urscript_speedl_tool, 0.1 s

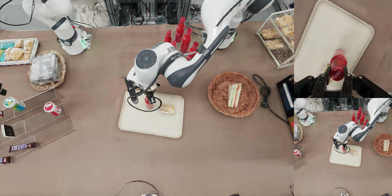R -15 772 318, 0 100 2, -32 -2 95, 28. Camera 950, -3 93 37, 100 4 0

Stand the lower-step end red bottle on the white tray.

speedl(in_tool([0.003, 0.002, 0.000, 0.00, 0.00, 0.00]), a=5)
rq_move(254)
